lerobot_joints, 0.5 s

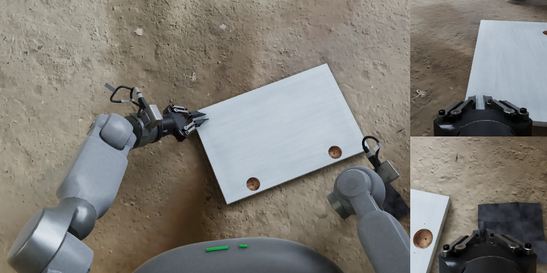R joints -66 71 15 82 79 -8 63, 346 -354 19, 22 -35 -91, -85 -52 0, 9. L joints 29 -77 14 -27 -6 -12 40, 538 36 28, 33 -69 -64, -90 -43 0, 13. Camera 122 55 1253, 28 -1 -96, -5 -100 0
{"right_j1.pos": -66.2, "right_j2.pos": 71.0, "right_j3.pos": 14.6, "right_j4.pos": 82.0, "right_j5.pos": 78.7, "right_j6.pos": -8.3, "right_j7.pos": 63.4, "right_grip.pos": 9, "left_j1.pos": 29.1, "left_j2.pos": -76.9, "left_j3.pos": 13.5, "left_j4.pos": -27.0, "left_j5.pos": -5.7, "left_j6.pos": -12.5, "left_j7.pos": 40.3, "left_grip.pos": 13}

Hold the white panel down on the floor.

{"right_j1.pos": -70.2, "right_j2.pos": 67.8, "right_j3.pos": 17.2, "right_j4.pos": 93.2, "right_j5.pos": 81.9, "right_j6.pos": -11.2, "right_j7.pos": 64.9, "right_grip.pos": 0, "left_j1.pos": 28.7, "left_j2.pos": -77.5, "left_j3.pos": 13.6, "left_j4.pos": -25.6, "left_j5.pos": -5.7, "left_j6.pos": -13.2, "left_j7.pos": 40.3, "left_grip.pos": 12}
